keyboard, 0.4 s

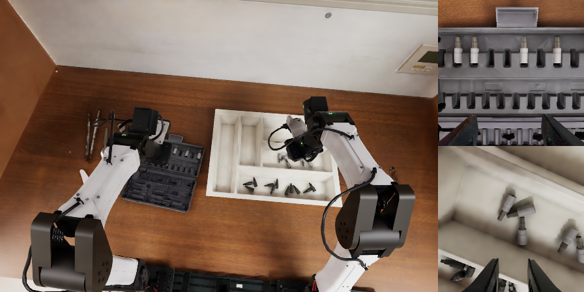R 256 755 325, -10 99 9, 95 7 31, 23. L -174 735 318, 6 94 33, 98 1 -19, 47. Camera 845, 2 90 43, 100 -2 0

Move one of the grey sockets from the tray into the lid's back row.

R> d1 f10 w5 k1 q2 x1 L> x1
